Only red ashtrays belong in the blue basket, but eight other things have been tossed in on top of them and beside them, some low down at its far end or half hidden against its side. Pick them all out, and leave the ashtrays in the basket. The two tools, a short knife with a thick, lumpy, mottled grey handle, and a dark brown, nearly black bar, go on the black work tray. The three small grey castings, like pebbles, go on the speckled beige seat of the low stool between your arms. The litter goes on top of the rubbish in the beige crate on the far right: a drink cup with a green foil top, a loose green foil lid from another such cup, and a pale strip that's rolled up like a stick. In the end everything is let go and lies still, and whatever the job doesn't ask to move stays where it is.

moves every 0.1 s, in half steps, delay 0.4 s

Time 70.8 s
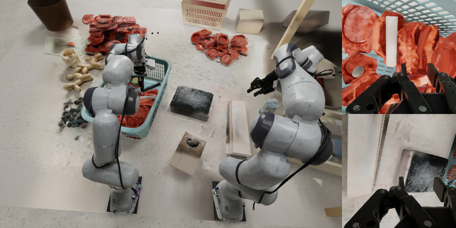C558 R614701411450587503413450506050e590623306 L449737449503593463509463407038e440645358

L503466510503504490500
L503458508503504490500
L501460506503504492500
L500464504503504492500
L500468500501502492500
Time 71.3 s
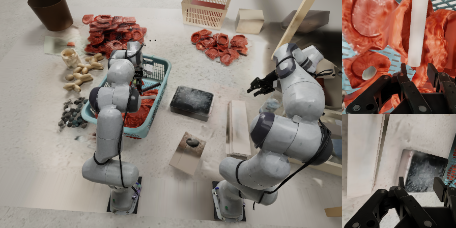C558 R614701411450587503413450506050e590623306 L444751454503592461509461408038e439654367

L499474494
L499484492
L499494494
L502502496
L502506496
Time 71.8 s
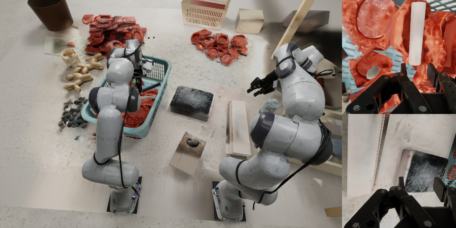C558 R614701411450587503413450506050e590623306 L445748456506593463506463407038e439654366

L502506496
L500506496
L500506498
L500504498
hold
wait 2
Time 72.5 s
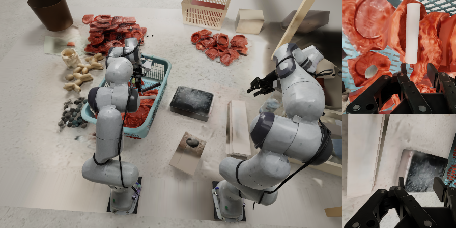C558 R614701411450587503413450506050e590623306 L445746455507593463505462407038e439653366

hold
R478498506 L492492501502492504500
R455498512500502500500 L484484500505484506500
R408498523500512496500 L465468495509466509526
R370500531497524494500 L451454489513452511526
R338502534495538488500 L434450482515440515526
R320504525494546484500 L427452475517434514514
R315506520494556482487 L423466473518430516500
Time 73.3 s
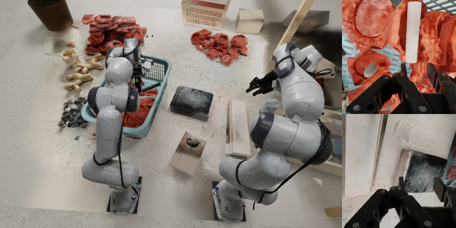C558 R612701412450587503414450506050e589623305 L444746456507593463509463408038e438652365

R317506516494562480487 L425482471518428516500
R325510515494568478488 L425492473518426516500
R331512516494570478500 L427498475518426516500
R337516522494572478500 L429498477518428516500
R346518525492572475500 L429496477518428516500
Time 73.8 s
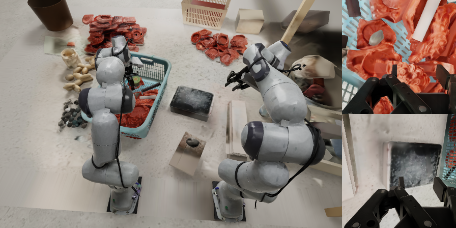C558 R581700422457590510415456528044e581622301 L430739455509597476546475415064e435643357

R352520528492570475500 L436494478518434516500
R400514526496550480500 L460492482513454513500
R401512538496548484500 L462490484511458513500
R439510538497534490500 L479490490507474511500
R420512548495540490500 L477490492505476512500
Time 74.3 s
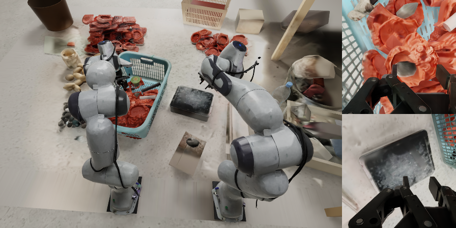C558 R545701427475595520431468565037e572622296 L414739453507599491581489443064e432636348

R434510545497532492500 L485490493503486512500
R408512545495538492500 L479490494503482512500
R423510538495530494500 L485488495503488512500
R391514541493538493500 L490488497503492510500
R362518546491544491500 L494486497503496508500
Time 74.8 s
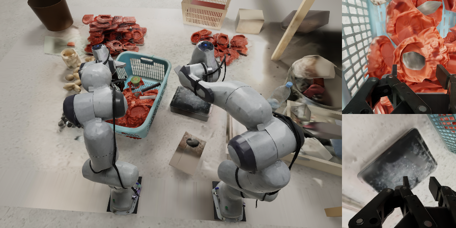C558 R526703430491597522450476583037e571623303 L408739451505600498592495462064e431633343

R330528551491548489500 L496486496501498508500
R309538557491548491500 L496488496501498508500
R311560564491542493500 L496488498501498508500
R320574568491536495500 L500490498501500506500
R345598563496524496500 L500492498
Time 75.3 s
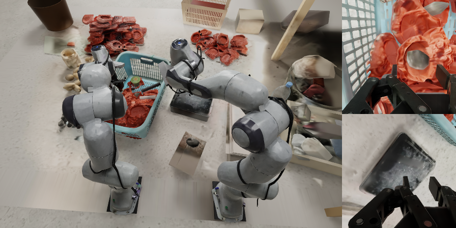C558 R509704435505598521470481594037e574629322 L406740451503600500595497468064e431632342

R367614559498516500500 L500496498
R412630551500510500500
R452634545502506500500
R484610538
R495584533504502502500
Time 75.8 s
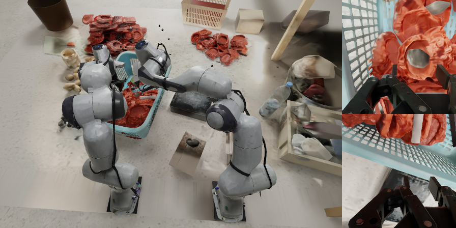C558 R475717441513598515490487599037e556651349 L406738450500600500595500468064e431631341

R498540524506502501500
R495508515506502501500
R493490509508500501500
R493486509508500501500
R493488507506500501500
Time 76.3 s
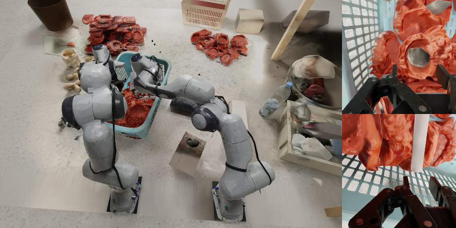C558 R468742447514598512493489599037e546668356 L405738450500600500595500468064e431631341

R495488507506500499500
R494488503
R496490500
R498494498
hold
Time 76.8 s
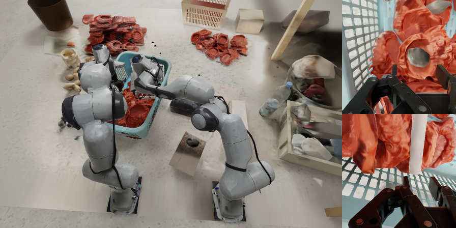C558 R468743448514598513493488599037e545669356 L405738450500600500595500468064e431631341

hold
hold
hold
hold
hold
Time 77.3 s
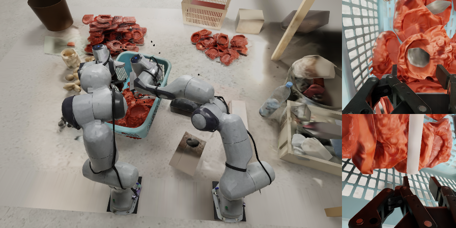C558 R467742448514598515493486599037e545669356 L405738450500600500595500468064e431631341

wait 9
R502518504 L502508502500492500500
R505536508500500502500 L506516501500482500500
R507556513 L510524501500472500493
R506568518 L516534498500466498493
R506570520 L520540498500464498493
R502566520 L522542496500464498500
R498556518 L520548496500468496500
R496548517 L518554496500474496500e528512519
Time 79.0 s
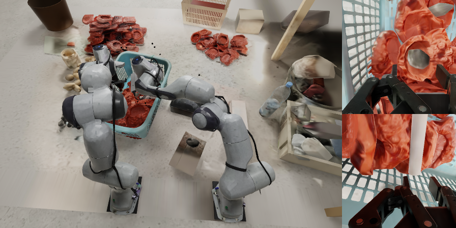C558 R468746448514598514493487599037e546669357 L406739450500600500597500476060e432632341

R496540517 L514554497501482494500e530514521
R496538517 L508554497502488496500
R495530515 L506544497502492498500
R495522515 L504536498
R493516513 L502530496
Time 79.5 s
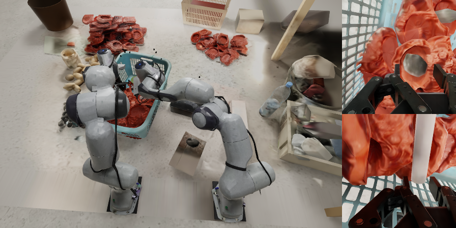C558 R470755450514598513493488599037e547672358 L408746450499600499600501493056e434633344

R493512513 L502526496502496496500e525512512
R493512513 L502520496501496494500e523508510
R493512513 L502514496
R493512511502500502463 L502510496
R495508509502500502463 L502506498
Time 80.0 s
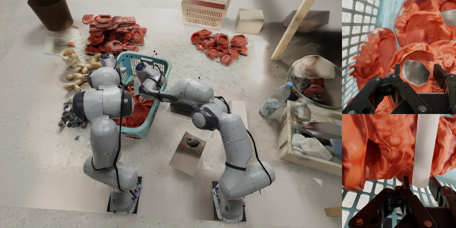C558 R470758450514598513493488599037e547673359 L409753451499600499600501496056e437635347

R494504505500500502463 L500504498
R494500503500500502476 L500504498
R496500502500500500476 L500504496500500498460e526506503
R496500502500500500476 L502506496500500500460e531508505
R496488504 L504506496500500500460
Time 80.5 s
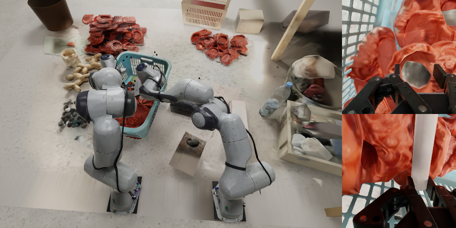C558 R470760451513598514493487599024e547673359 L409755450500600499600500498056e439636348

R497476506 L506506495498500500460
R494448505 L504506496498500500460
R494424499 L500506496498500498460e519508506
R491398493 L500500496498500498460e520508504
R489380487 L500494496
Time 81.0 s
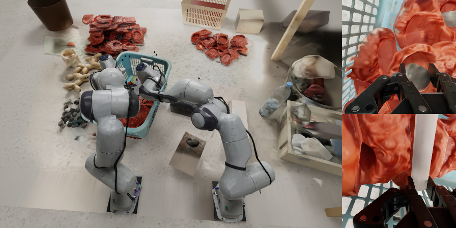C558 R469759452512598515493486599024e546674359 L409755451500600501600500498040e443637348

R490382481494496501490 L502488496
R492392479492496501490 L502480498
R498428478492496501490 L500460500
R502460480490496501490 L498442502e510490481
R502484482490496501490 L500420502e507484473
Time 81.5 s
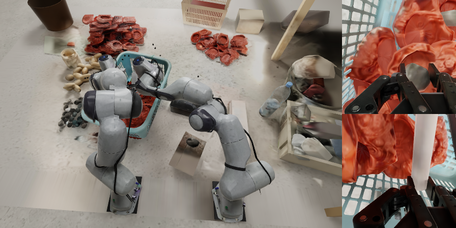C558 R467746454513598518494483598024e544674357 L409755450501600501600499498040e445638348

R504494482490496501490 L502404504
R504494482490496501490 L507404505
R502494482490496501490 L506410503
R503492486492498501490 L502432498
R501490490 L499450494e492486479
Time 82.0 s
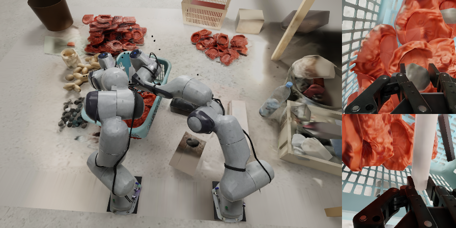C558 R466735454513597518494482598024e541673355 L408750449500600500600500498040e447637347

R501494494 L497464492e494488484
R502496496 L499472494
L502478496
L500482496
L498482496
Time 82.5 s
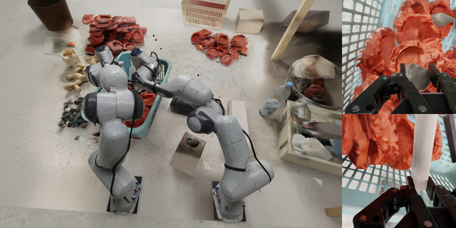C558 R466735452512598514493487599024e541673355 L409740451501600501600499497040e447635344

L498482498
L500484498
L502490498
L502496498
hold
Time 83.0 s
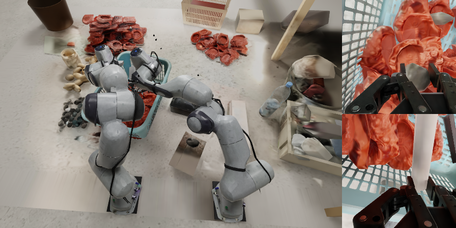C558 R466735452512598514493487599024e541673355 L409738450501600500600499497040e447635343

L502504498
L502506500
L502506500
L502506500
L500506500
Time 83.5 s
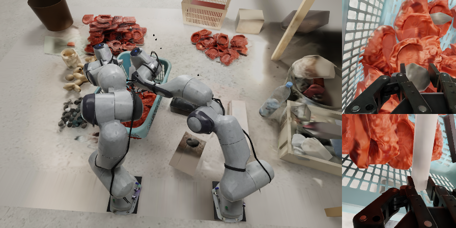C558 R466735452512598514493487599024e541672355 L409736450501600500600499498040e446634342

L500506498
L500506498
L498504500
hold
hold
hold
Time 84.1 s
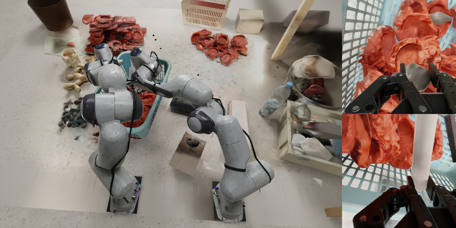C558 R466735451513598514493487599024e541672355 L409736450501600500600499497040e446634342

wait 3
R504478500
R514454497
R541416490
R568388479 Le521508506
R611382463 L507482493e521500492
R643386446498496496490 L517464484
R670410433497496494490 L543440466500506500490
R686434426499496494490 L565422445498512498490
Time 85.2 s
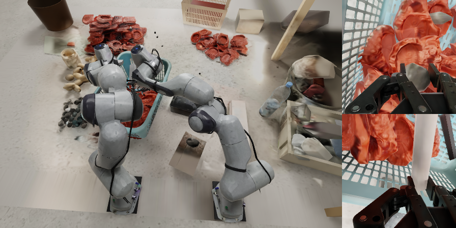C558 R468728452511598515495486599024e544667354 L409737450501600500600499498040e447634342

R691460421499496494490 L594412417498524496490e419434371
R691476419497498494490 L614410393499534490490e484444359
R689486417497500494490 L630424373498546484490e544466353
R685486422498500496490 L641438356497556486490e596490350
R682488424498500498490 L654442348497570490490e633512340
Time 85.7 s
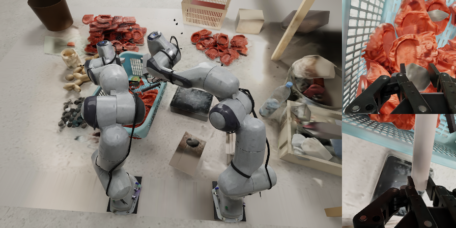C558 R494709445510599513497488599024e563644343 L412729448495600500600505494040e449632336

R680486428500500498490 L668432349503580494490e654528324
R678486431500500500490 L667426353508584501490e661544312
R672488433500502500490 L655430360515584507490e648558305
R668490433500502500490 L638448368515580507490
R667490436498502500490 L623466376513576505490
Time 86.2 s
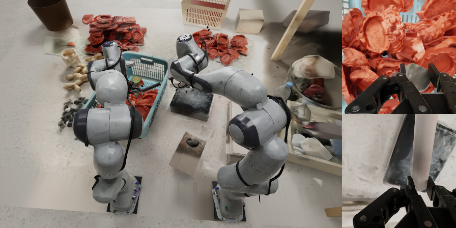C558 R530707432512599507500493600024e575627320 L431722429503600495596496472040e452626317

R663492438498500502490 L615478380510574499490
R661492440498500502490 L614482387508574495490
R661494442498500502490 L618480388505576493490
R659496444498500502490 L620478388505576493490e496554374
R658496447496500502490 L626476385505576491490e494562378
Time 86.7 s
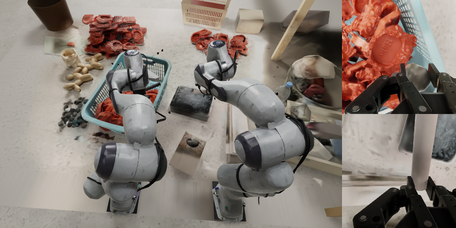C558 R565708418512599502507497600024e577622300 L459714404498600497570499428040e470633288

R660496448496500502490 L625476383505576493490
R662498448496500500490 L625482381505576493490
R664498448496500500490 L629488379505576493490e493580390
R668498448494500497490 L631504379503572494490e498586400
R674498447493500495490 L627516381506570495490
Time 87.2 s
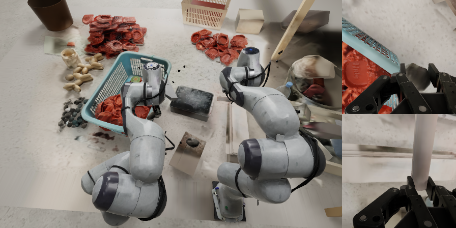C558 R599711405510599496514502599024e578622289 L480714383498600497530498405040e470641267

R678500447491500493490 L622532388506564497490
R680504448491498493490 L622542386506562495490e498592420
R684510450489498493490 L618558388503556494490e501594428
R686514454489498495490 L609570397504550496490
R691516455487498495490 L587590421508536499490
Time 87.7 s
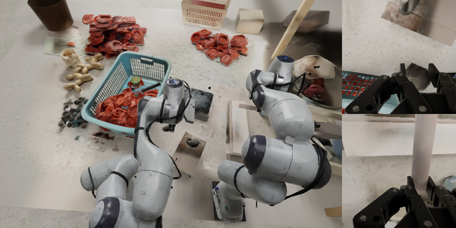C558 R630714391506600492522507597024e580622288 L503716361498600498487498401040e468652250

R695516455487498493490 L570604435508526503490e517612446
R698516453485498493490 L547592463517516510490e521620452
R698518449485498493490 L523576488524510518490
R697520443485496493490 L511558505530506523490
R697522437485496493490 L513548509533504525490e517616470
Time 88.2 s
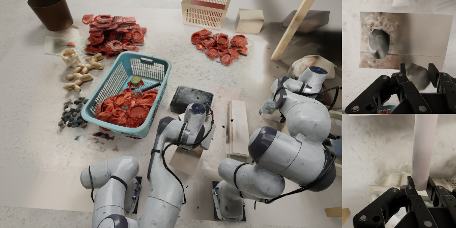C558 R660719375504599489528510596024e585622291 L523731342497600499459498409040e467665239

R696522429485494493490 L519544506528504521490e514598479
R695522423485494495490 L521546506526502520490
R695520421485494495490 L519542506517502512490
R693516421487492495490 L517536506513502505490
R696510427489492495490 L517520506506502499490e502506500
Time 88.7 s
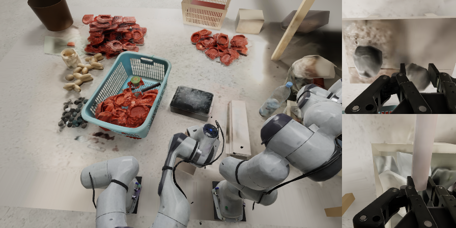C558 R690725360503599485533513593024e597623300 L525746338482598511455502411040e469681233

R696506433492490497490 L516510502e500492502
R699504439494490499490 L516510498
R702506444494490499490 L513508493
R690522453494490499490 L513508493
R677538463492490501490 L511508491496502496490
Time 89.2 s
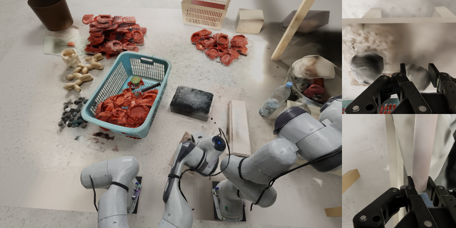C558 R720729339503598481535517592024e612629308 L525753340474594521454507411040e470691231

R643550480492488501490 L511508491496502496490
R612554497492488503490 L511508491496502496490
R576536515494488503490 L511508489494502497490
R549516525494488503490 L509508489494500497490
R531496531496488502490 L507508489494500499490
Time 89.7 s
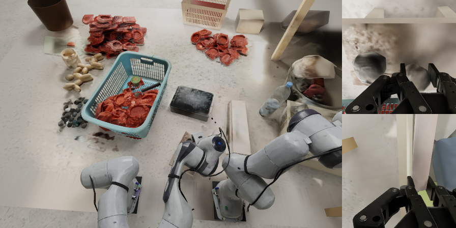C558 R750733323505598481536516592024e630640314 L526753341474594523454509412040e470691231

R523488532498488502490 L507508489
R519486528498488500490 L507508489
R519490526498488500490 L505508489
R518492524498490500490 L505508489
R520492518498494498490 L505508489
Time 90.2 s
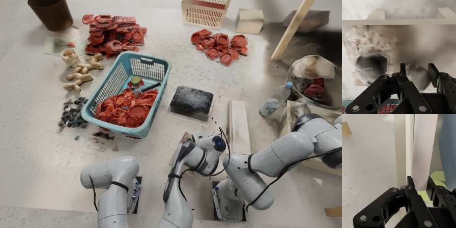C558 R759740320504598479536518591024e640649316 L526753341475594522454509412040e470690231

R519490512 L505508489
R515490507 L505508489
R508490501 L505508489
R502492498 L505508489
R498496496 L505508489
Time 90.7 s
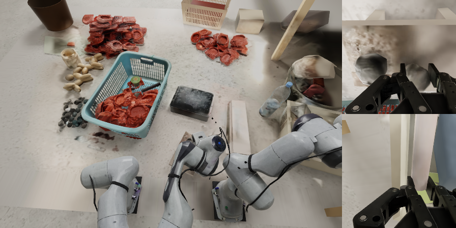C558 R760740323504598479532519593024e641651317 L526753341475594522454509412040e470690231

R497498494 L505508489
R495498494 L505508489
R495498494 L505508489
R496500496 L505508489
R496500498 L505508489
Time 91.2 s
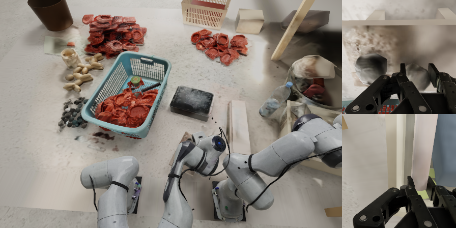C558 R762739324505598478531519593024e642652317 L526753341475594522454509412040e470690231

R496500498 L505508489
R496500500 L505508489
R496500500 L505508489
R496500500 L505508489
R496518500 L505506489496500498518
R496534500 L505506489496500498518
R498552500 L505504489496500498518
R502564504 L503500492496500498514
R507564507 L504466498
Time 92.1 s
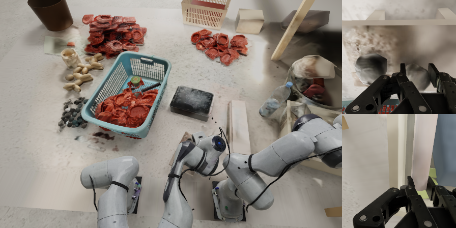C558 R762739324505597478532519593024e642652317 L526753341475594522454509412040e470690231

R509560509 L504436504
R509550511 L499402514
R511540513 L488376521
R511536513 L459364558
R511534515 L436362591
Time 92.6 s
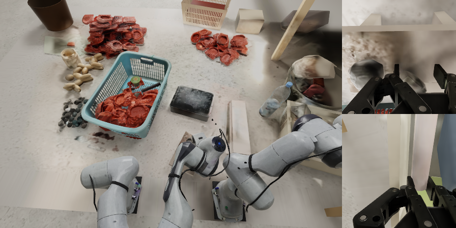C558 R760747322504597478531520593024e642653318 L527755339476595520454507412058e470688232

R511526515 L414376625496508504500
R510520515 L399390640495514507500e564456560
R509514513 L390408649497524506500e564456564
R509510513 L386420654499532506500
R510508515504502496514 L384434652501538506531
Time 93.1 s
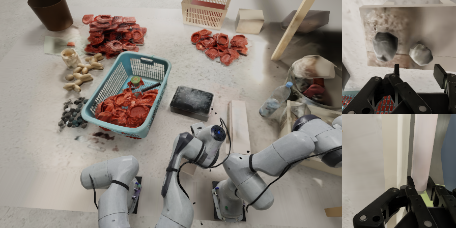C558 R760753322504597477531521593024e643655319 L524736348478595522454510412057e473683235

R510508515504502498511 L384444648499544506531
R507506513502502498511 L385454646499548506530
R507504509502502498506 L386462648497552506518
R505480510 L388470649497554506506
R503456512 L390476651497556506500
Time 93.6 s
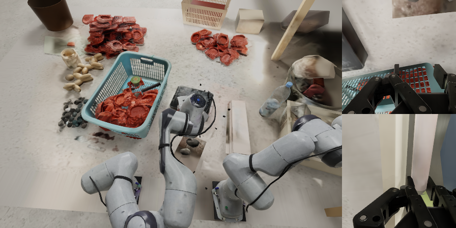C558 R760754322504597477531520593026e644655319 L505723378479595524441507420063e485674249

R500426518 L392484653497558506500
R492400523 L396490655497558506500
R455378536 L403490658495558507500e446378668
R424366546 L408484666496560504500e427382680
R381386558496498502500 L410480671496560502500
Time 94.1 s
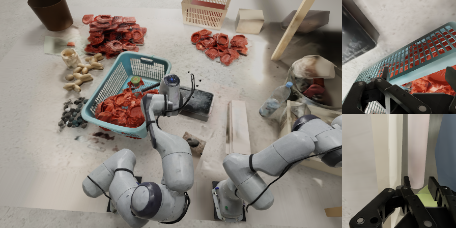C558 R761753324506598479531519593035e643655319 L484721407485594529419506441088e491659269

R345412561496494504500 L411478677496558500500
R319452562499474506540 L407480678498554500500
R305480559503456510540 L410482675498552502500
R354494530503462506540 L436478629500540502500
R364492529505450508540 L437488619500534504500e429498615
